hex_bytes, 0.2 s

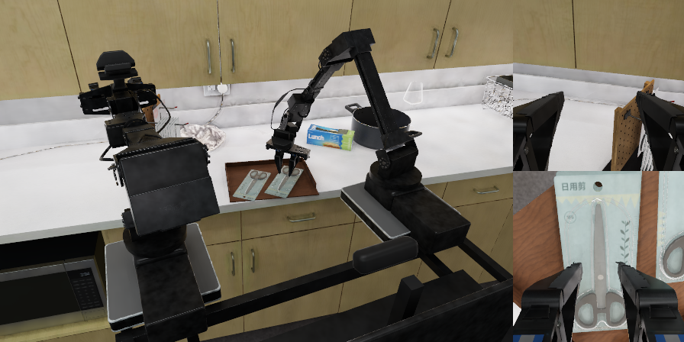R 101 692 1112, -11 99 -6, -91 -7 41, 32. L -327 281 823, -43 -5 90, 90 0 43, 65. Camera 747, 0 53 85, 100 0 0

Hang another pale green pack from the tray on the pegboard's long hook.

8057FF80B81A7F87EC7C9800800800800800800000
